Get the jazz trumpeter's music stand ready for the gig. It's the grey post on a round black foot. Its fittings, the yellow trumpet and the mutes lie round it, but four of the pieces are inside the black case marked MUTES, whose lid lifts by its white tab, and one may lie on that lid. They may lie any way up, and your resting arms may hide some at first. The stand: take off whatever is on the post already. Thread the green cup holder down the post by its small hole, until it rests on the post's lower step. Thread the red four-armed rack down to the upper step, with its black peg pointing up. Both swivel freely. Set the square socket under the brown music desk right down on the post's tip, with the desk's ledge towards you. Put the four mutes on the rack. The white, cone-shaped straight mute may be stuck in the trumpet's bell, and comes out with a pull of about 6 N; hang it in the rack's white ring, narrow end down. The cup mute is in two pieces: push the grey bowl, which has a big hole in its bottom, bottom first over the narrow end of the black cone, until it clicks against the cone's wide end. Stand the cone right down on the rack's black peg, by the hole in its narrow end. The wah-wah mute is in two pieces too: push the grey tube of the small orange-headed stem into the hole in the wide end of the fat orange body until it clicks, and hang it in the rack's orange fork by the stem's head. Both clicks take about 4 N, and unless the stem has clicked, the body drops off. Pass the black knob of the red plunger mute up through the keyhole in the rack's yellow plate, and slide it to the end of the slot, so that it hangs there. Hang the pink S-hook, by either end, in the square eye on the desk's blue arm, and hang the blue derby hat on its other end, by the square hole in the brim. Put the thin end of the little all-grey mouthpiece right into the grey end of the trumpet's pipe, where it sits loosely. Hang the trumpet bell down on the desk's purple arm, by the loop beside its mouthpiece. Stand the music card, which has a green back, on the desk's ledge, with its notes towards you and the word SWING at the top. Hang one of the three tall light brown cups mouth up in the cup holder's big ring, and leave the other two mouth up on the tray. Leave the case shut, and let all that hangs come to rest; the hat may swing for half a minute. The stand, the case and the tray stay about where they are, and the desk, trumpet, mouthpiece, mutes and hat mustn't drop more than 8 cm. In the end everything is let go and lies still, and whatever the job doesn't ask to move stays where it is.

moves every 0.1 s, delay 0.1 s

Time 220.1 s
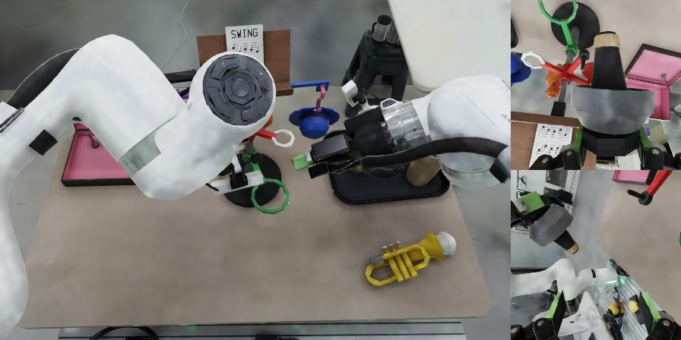C558 R525655341413549491544584533087e609613231 L483639359479579557407501464057e407611244

R533500504497499499500 L509500514516498508490
R533500504497499499500 L508502514516498508490
R533500503 L508503515517498508490
R533499503498499499500e507500506 L509504515518499507490
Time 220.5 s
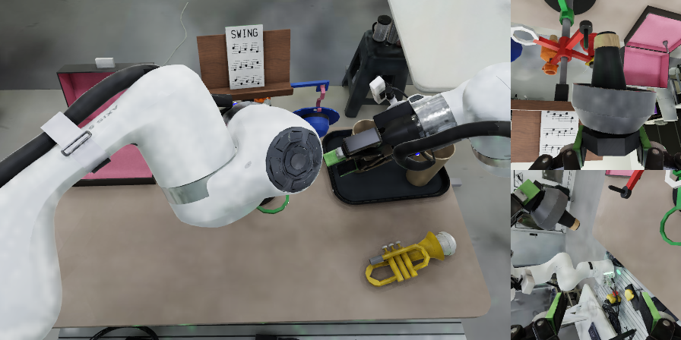C558 R539655343414550488545584530087e610613232 L487639365469560573407498462057e410611246

R533499503497500499500 L508504515517499506490
R533499503497499498500 L506505515516499506490
R532500504 L505504514514499505490
R533500504498500499500 L504503512512499503490
